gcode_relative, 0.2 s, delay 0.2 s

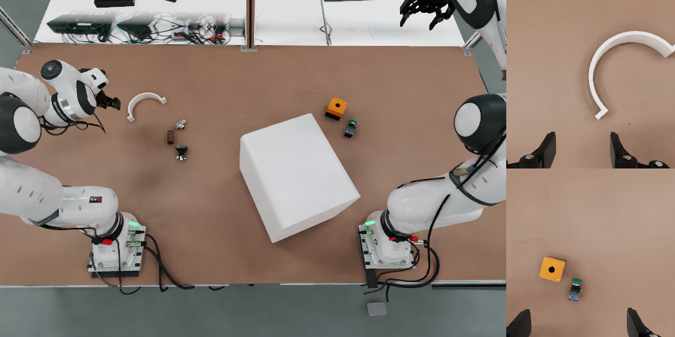R 569 -535 486, 5 -2 -100, -17 -99 1, 90. L 490 594 147, 31 -3 -95, -10 -100 0, 54. Camera -220 21 1130, 40 -2 -92, -1 -100 2

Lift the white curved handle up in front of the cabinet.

T2 G91 G1 X2.2 Y-0.3 Z-5.8 A0.1 B0.1 C0.2 S54.9
